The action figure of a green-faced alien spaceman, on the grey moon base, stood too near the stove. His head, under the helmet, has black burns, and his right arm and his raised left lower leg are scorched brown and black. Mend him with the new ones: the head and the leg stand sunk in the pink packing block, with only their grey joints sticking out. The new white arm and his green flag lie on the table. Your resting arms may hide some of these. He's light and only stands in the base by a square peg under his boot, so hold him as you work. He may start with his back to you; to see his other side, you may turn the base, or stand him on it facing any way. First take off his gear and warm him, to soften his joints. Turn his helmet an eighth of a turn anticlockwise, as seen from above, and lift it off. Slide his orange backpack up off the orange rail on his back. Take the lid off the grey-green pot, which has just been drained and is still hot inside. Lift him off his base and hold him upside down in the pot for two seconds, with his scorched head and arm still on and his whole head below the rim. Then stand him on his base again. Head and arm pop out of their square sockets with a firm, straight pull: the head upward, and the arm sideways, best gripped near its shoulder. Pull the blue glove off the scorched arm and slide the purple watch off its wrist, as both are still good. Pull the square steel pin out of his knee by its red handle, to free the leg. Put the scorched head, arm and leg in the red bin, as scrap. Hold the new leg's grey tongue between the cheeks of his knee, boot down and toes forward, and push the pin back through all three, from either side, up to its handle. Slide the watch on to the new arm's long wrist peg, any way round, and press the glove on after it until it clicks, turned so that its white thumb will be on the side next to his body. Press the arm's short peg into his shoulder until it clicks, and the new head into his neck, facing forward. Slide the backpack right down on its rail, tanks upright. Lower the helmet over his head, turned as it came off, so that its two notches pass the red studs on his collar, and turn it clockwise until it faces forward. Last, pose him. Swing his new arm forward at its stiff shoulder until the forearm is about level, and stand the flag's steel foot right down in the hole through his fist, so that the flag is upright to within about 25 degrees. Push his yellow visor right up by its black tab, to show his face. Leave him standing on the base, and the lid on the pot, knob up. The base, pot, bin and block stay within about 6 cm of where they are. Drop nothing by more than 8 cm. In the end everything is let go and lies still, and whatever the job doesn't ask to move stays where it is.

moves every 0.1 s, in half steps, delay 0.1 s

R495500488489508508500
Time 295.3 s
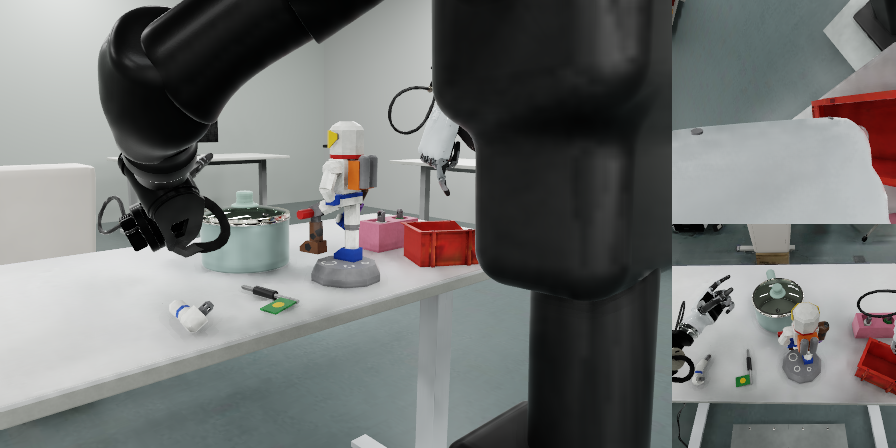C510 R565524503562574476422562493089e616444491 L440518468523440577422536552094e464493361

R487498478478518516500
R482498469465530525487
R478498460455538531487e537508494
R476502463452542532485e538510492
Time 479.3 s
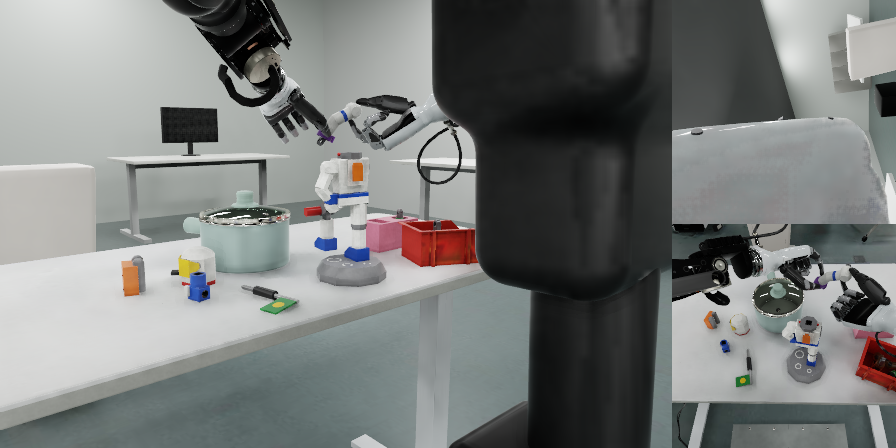C510 R509494500427471562463593500028e626475489 L495503496581546537466486593026e463461387

R498500499500500500476
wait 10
L500500500500500500528
R501500498 L500500500500500500528
L500500500500500500519
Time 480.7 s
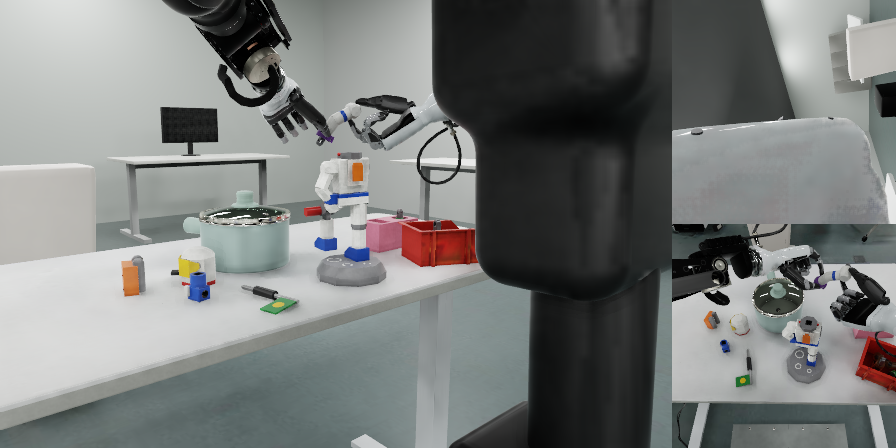C510 R508494500427471562463593500027e626475489 L495503496581546537466486593034e463461387

R502500501500500500478 L498500499500500500505
R502500501500500500478e499480506 L483492494
R502500501500500500478e499476506 L469484486
R502486510 L451484477
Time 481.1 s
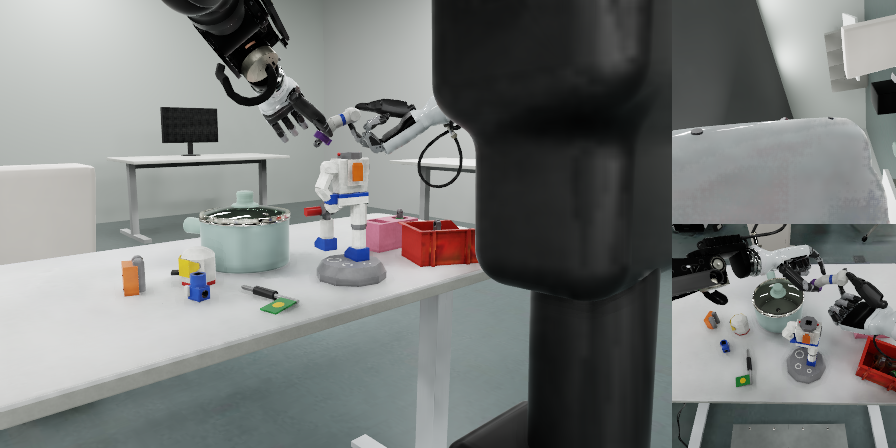C510 R508495498427472562464593499025e626474489 L494501494581545536467486593044e462460385

R501492507 L445490472
R502498505 L427506454
R503498504 L411522437
R500498500504500500490 L396532427
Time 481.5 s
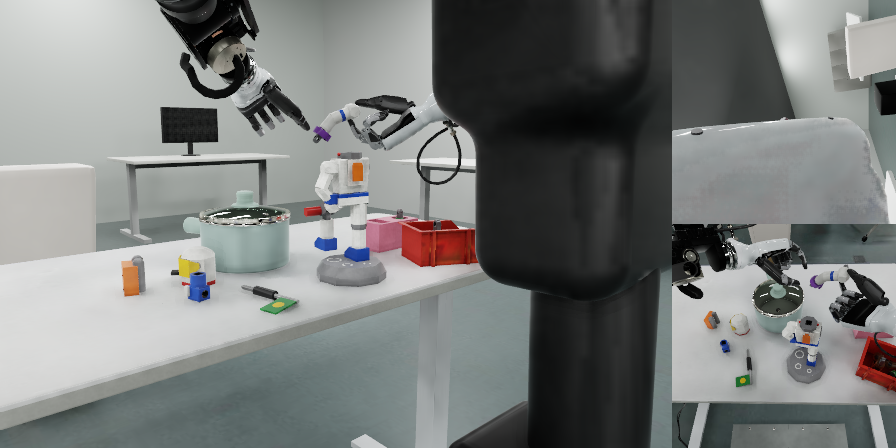C510 R508494499427471562463593499025e625472490 L481501486582545536467485593044e459459377

R498498499506496501490e498482504 L391530424
R487490482517478502490e497474505 L402528432
R477474475529464506490 L417524442
R471474465538450506490 L446536452495490502500
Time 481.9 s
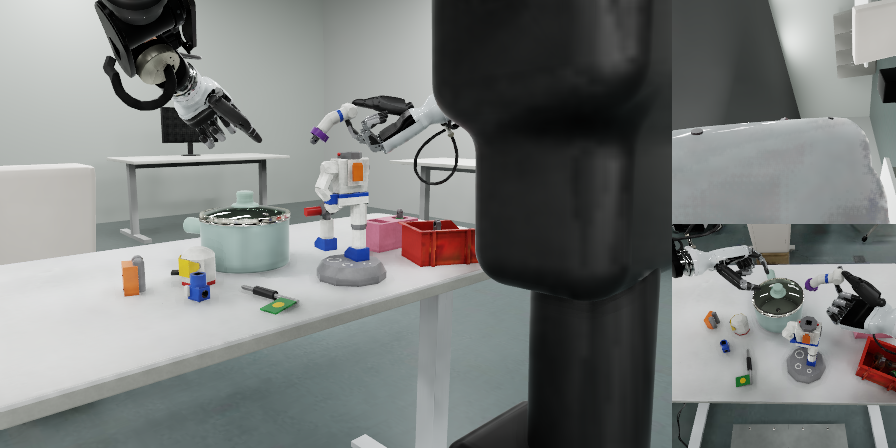C510 R506493495420466550462593503025e624470491 L465505474582545536467485593044e456460368

R465474455542442506490 L463550459492482503500
R460468455544440507490 L475576447487474503500
R457466449546438508490 L472594436485466503500
R461468453542444506490 L471608425482462504500
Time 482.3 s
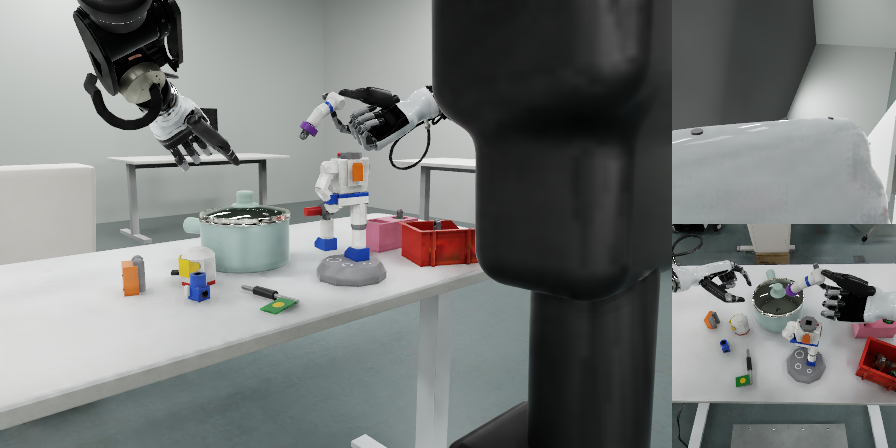C510 R499489483411455493454588514025e617465493 L456519463573550547451490587044e455462359

R462470456536450505490 L473610426482462504500
R473478473522468505490 L473610426483462503500
R483486485512484504490 L474610424483464503500
R494498495506494501490e484474501 L476604429485466503500
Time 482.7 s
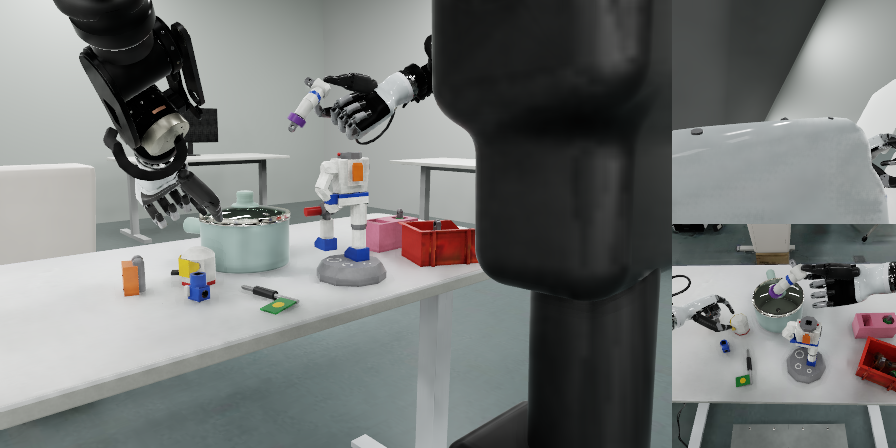C510 R494485477417457464449584517025e607462494 L450540449556558559429496571044e455466352

Re491472500 L477596434485468503500
R497484505 L490570454487478503500
R501490507 L498546470491486500500
R502498505 L500522487497494501500
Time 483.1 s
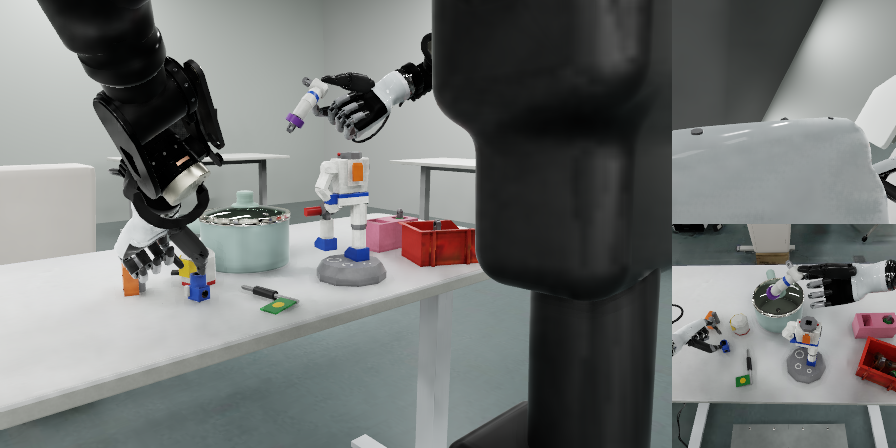C510 R493485476418457463448584517025e605459494 L447553440545564563419499558044e455470350

R502498505 L502512492
R502498505 L501504498
R500498504 L501504498
R500498504 L499504497
